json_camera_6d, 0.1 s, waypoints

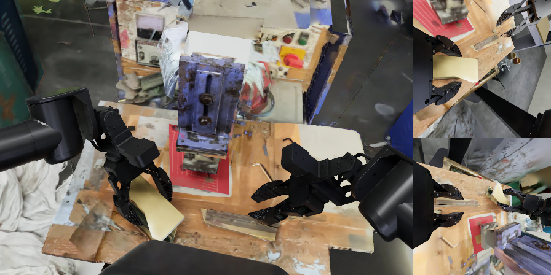R 114 157 866, -68 35 65, 18 -78 61, 37. L -121 165 865, 35 83 42, -69 54 -49, 75. Camera 855, 6 -61 -79
{"right": {"position": [0.114, 0.157, 0.866], "rotation": [-0.711, -0.528, -0.465, 0.180, -0.776, 0.605], "gripper": 0.037}, "left": {"position": [-0.121, 0.165, 0.865], "rotation": [0.634, 0.118, -0.764, -0.687, 0.539, -0.487], "gripper": 0.075}}

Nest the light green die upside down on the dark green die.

{"right": {"position": [0.114, 0.157, 0.866], "rotation": [-0.712, -0.526, -0.466, 0.178, -0.776, 0.605], "gripper": 0.038}, "left": {"position": [-0.121, 0.176, 0.876], "rotation": [0.618, 0.131, -0.775, -0.703, 0.532, -0.471], "gripper": 0.035}}
